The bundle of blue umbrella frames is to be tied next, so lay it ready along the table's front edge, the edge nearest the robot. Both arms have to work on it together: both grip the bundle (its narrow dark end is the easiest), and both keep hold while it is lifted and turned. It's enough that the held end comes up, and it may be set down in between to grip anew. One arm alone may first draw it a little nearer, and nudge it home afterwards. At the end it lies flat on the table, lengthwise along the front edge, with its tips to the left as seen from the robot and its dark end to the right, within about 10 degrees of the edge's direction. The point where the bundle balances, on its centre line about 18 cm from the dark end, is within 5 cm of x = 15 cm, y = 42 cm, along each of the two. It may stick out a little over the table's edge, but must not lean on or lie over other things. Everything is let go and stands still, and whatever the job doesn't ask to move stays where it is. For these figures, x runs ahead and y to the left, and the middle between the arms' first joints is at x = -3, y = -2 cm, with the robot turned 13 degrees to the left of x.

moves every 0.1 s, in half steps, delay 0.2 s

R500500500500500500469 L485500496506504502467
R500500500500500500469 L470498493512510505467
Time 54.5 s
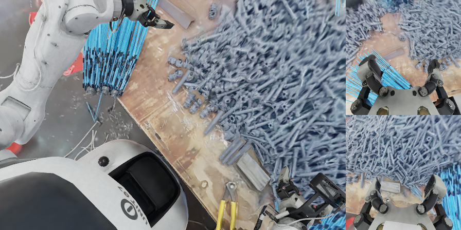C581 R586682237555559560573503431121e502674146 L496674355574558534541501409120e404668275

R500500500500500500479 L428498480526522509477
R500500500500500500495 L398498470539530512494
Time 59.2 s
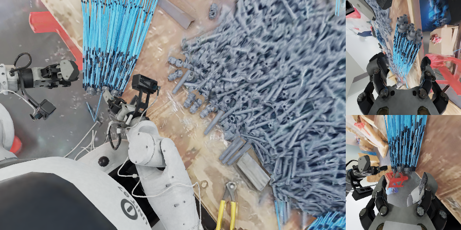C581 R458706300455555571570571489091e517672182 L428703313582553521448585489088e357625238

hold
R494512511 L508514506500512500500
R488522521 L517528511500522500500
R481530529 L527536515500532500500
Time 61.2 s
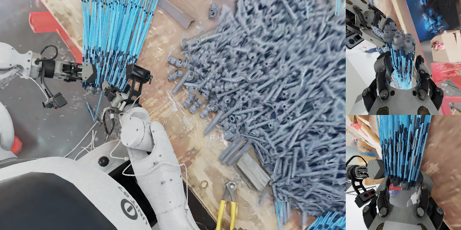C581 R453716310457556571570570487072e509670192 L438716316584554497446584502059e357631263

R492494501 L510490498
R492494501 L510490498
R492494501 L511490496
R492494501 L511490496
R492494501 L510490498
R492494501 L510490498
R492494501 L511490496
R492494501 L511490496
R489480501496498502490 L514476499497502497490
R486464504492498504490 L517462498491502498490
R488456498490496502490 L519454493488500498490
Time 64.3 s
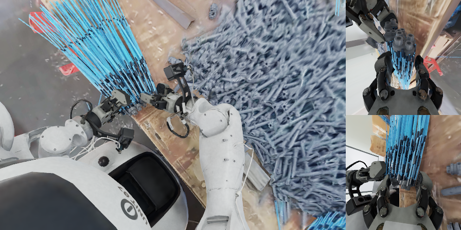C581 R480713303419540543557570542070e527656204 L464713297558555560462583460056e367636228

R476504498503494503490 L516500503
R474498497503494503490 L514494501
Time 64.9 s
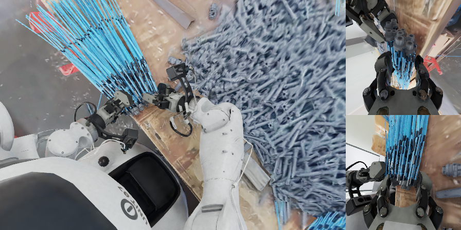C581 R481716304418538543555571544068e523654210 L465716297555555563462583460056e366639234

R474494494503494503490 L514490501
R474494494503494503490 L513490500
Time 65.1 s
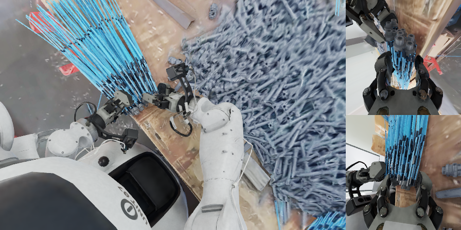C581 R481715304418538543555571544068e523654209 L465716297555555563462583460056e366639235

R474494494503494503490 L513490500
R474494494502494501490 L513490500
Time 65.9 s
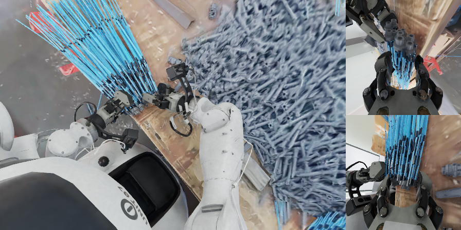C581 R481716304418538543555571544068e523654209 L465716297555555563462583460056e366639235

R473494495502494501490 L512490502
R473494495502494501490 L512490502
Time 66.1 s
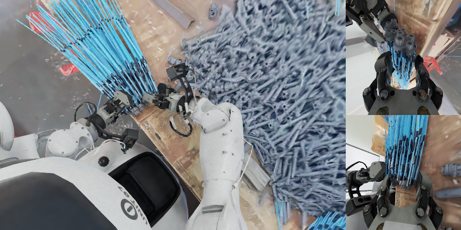C581 R481715304418538543556571544068e524654209 L465716297555555563462584460056e366639235

R474494494503494503490 L513490500
R474494494502494504490 L513490500
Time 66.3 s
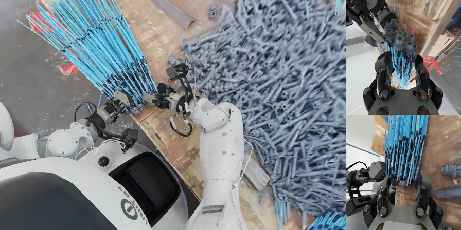C581 R481715304418538543556571544068e524654209 L465716297555555563462584460056e366639235

R474494494502492504490 L513490500
R473494495502492501490 L513490500
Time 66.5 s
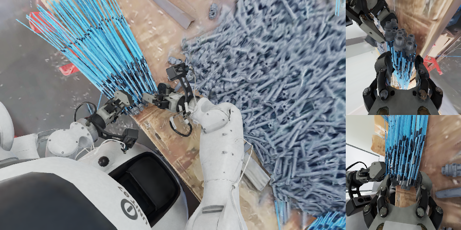C581 R481715304418538543556571544068e523654209 L465716297555555563462584460056e366639235

R473494495502494501490 L514490501
R473494495502494501490 L514490501
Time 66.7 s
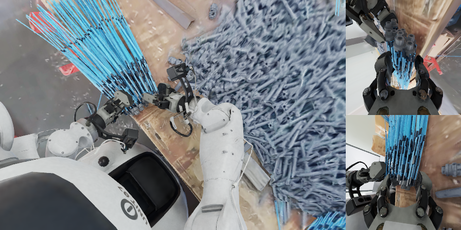C581 R481716304418537543555571544068e523654209 L465716297555555563462583460056e366639235

R474494494503494503490 L514490501
R474494494503494503490 L514490501
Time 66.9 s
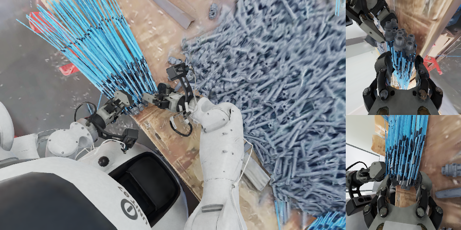C581 R481716304418538543555571544068e523654210 L465716297555555563462583460056e366639235

R482492490503494503514 L510488498503502497514
R490492484502494501500 L506488492
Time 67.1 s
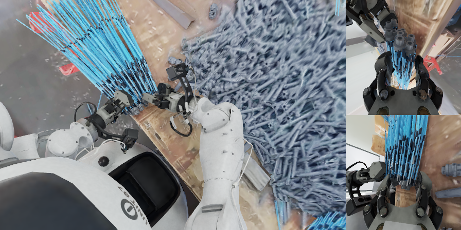C581 R481716304418538543555571544068e523654209 L465716297555555563462583460056e366639235

R494490482502494501511 L502484491501500496511e482494537
R503490484 L498486490e476492551
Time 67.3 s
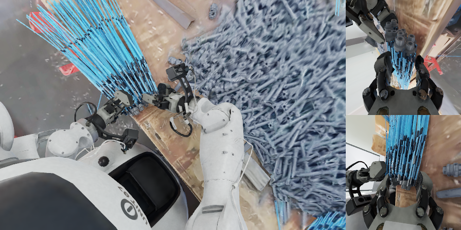C581 R480715303417537542555571545075e524654209 L465715297556554563462584461063e366639235

R511488483500500500509 L493482486501502498508
R518488481500500500508 L488480483501502498508
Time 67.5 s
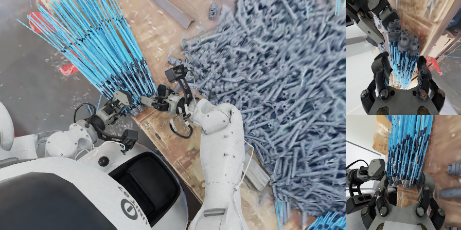C581 R480714301417537541554571546081e525655207 L465714296556554563463584461069e364638238

R529484477502498501509 L476478472500500500509e472468534
R540482476500500503506 L468476466499500502505e469460544
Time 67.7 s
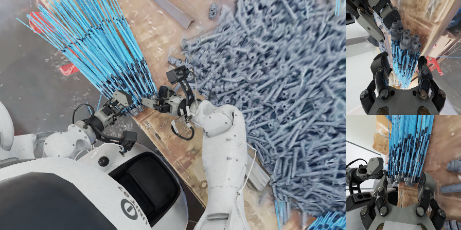C581 R481713300417537541554571546086e527656204 L464712295557553563464585462074e362637241

R553470474500500500530 L465474461497502503540
R559460473501500498528 L461470462497502503540
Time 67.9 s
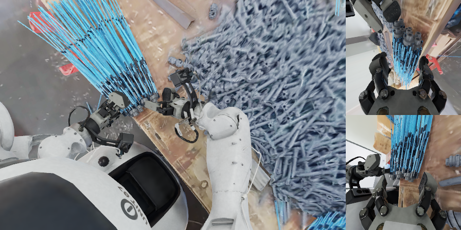C581 R484711297416536540553571546091e530657201 L462709293557552564465585462079e360634244

R552444478501500498518 L460462472499500502528e472444540
R544438482 L460458482499500502509e473444555
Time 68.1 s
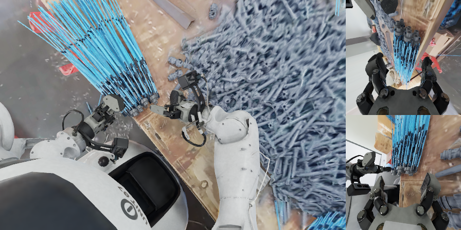C581 R490708295416536540553571546109e534657197 L459706289557552563464585462101e357629247

R527442489 L474466491
R519456493 L478474498
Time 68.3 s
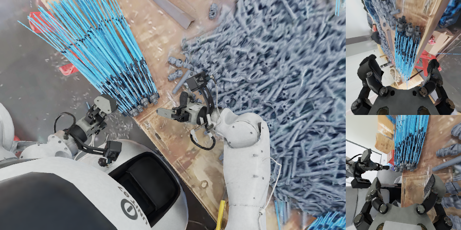C581 R495702292416537540553571545119e538656194 L455701287557552564465585462119e354624250

R508478496 L487488503e494484532
R506492499 L492498501e498498524
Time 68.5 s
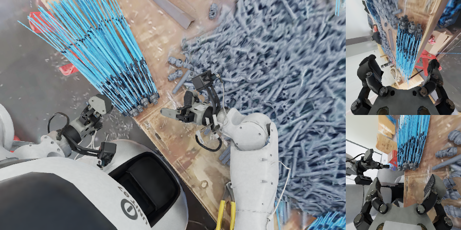C581 R497697291416537540553571546119e541655191 L453698287558552563464585462119e352619254

L497502497
L497504497
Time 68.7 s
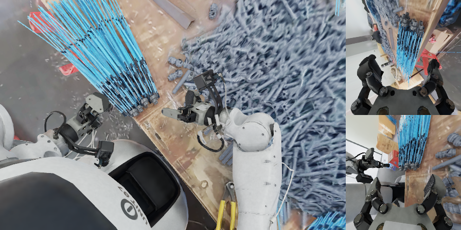C581 R498695291416537541553571546119e542655191 L452697287557552563464585462119e352618256

L497504497
L497504497
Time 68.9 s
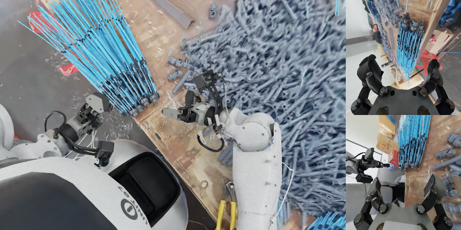C581 R498695291416537540553571546119e542655191 L453696287557552563464585462119e352618257

L496504499
L496504499
L497502500
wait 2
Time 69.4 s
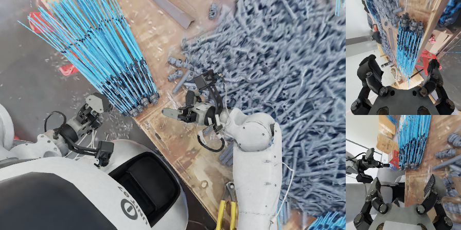C581 R498695291416537540553571546119e542654191 L452697287557553563464585462119e352618257

hold
hold
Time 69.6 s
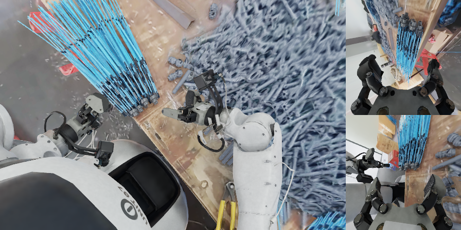C581 R498695291416537540553571546119e542654191 L452697287557553563464585462119e352618257

hold
hold
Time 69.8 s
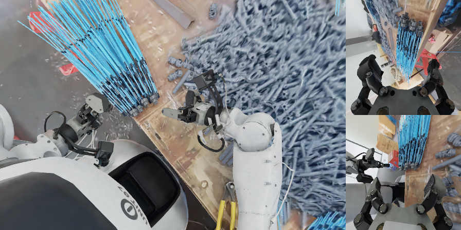C581 R498695291416537540553571546119e542654191 L452697287557553563464585462119e352618257

hold
hold
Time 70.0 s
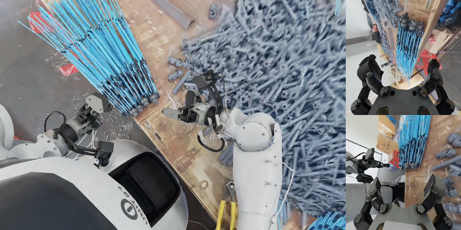C581 R498695291416537540553571546119e542654191 L452697287557553563464585462119e352618257

hold
hold
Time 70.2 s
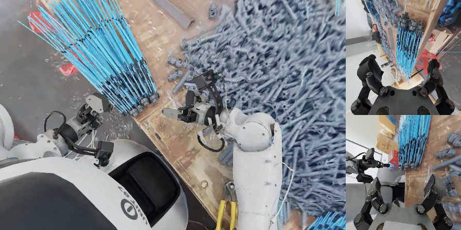C581 R498695291416537540553571546119e542654191 L452697287557553563464585462119e352618257

hold
hold
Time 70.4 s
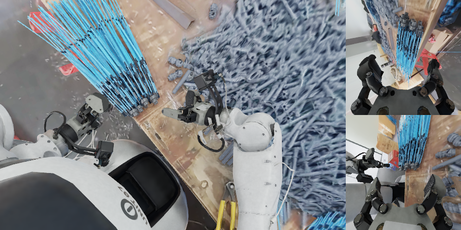C581 R498695291416537540553571546119e542654191 L452697287557553563464585462119e352618257

hold
hold
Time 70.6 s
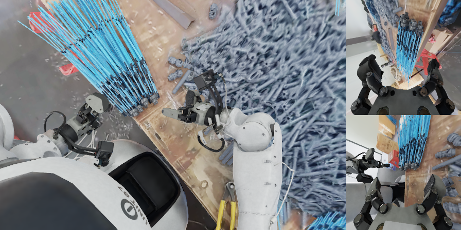C581 R498695291416537540553571546119e542654191 L452697287557553563464585462119e352618257

done
